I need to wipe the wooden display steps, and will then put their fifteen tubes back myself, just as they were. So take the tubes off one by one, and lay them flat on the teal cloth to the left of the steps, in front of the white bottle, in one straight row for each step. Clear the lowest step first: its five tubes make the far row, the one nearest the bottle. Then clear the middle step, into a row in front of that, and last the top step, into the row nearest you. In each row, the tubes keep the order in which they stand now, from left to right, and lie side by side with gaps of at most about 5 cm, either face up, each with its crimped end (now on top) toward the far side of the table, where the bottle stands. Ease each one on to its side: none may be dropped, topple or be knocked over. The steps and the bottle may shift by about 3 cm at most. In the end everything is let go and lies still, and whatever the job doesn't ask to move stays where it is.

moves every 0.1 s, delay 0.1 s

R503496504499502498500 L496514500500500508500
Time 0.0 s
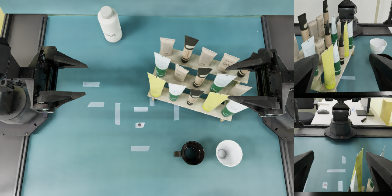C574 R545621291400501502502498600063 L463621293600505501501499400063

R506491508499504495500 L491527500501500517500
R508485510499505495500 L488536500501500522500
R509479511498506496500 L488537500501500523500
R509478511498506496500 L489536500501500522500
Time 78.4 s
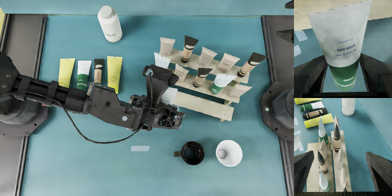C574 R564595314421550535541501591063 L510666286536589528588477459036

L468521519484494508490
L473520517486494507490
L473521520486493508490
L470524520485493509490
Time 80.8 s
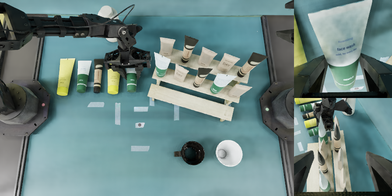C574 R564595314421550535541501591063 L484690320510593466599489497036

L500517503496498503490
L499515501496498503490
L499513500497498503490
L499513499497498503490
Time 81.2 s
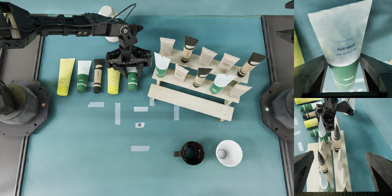C574 R564595314421550535541501591063 L484691321509593465599489497036

L499513499497498503490
L499513500497498503490
L498510500497498502490
L499506500
L499504500
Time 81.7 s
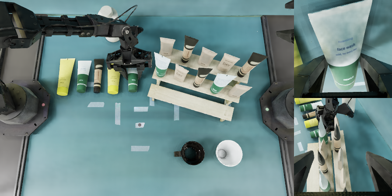C574 R564595314421550535541501591063 L484693321508592463600491498036

L499502500
L499502500
hold
hold
L499502500500500500522
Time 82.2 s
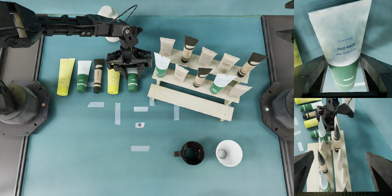C574 R564595314421550535541501591063 L484694321508592462600491499036

L499502500500500500522
L498502500500500501516
L497502499
L497503499
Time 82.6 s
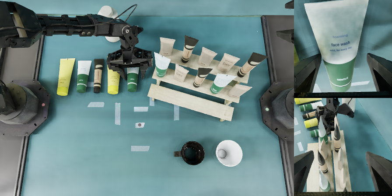C574 R564595314421550535541501591063 L485693321509592462600490500056

L497502500
L497502500
L499495502
L502489504
L500478500506501499500
L497469494511501497500
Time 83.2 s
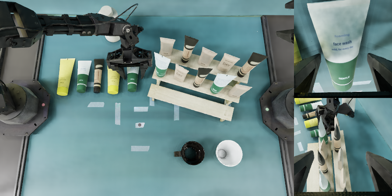C574 R564595314421550535541501591063 L484692322506593463600493499057

L497465490517503494500
L499469487521505494500
L500473488523505494500
L501475488524505493500
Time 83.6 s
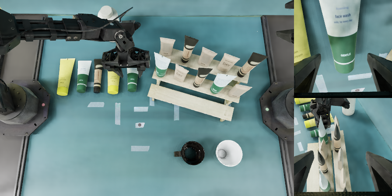C574 R564595314421550535541501591063 L483683319510598485599489494057

L503475489524505493500
L504476489524505493500
L506477489524505494500
L506478489524506494500
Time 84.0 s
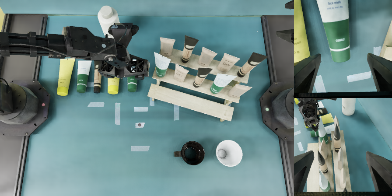C574 R564595314421550535541501591063 L484677316516598509598486488057

L507478488524506494500
L508477489524506494500
L509477489524506494500
L509478490524506495500
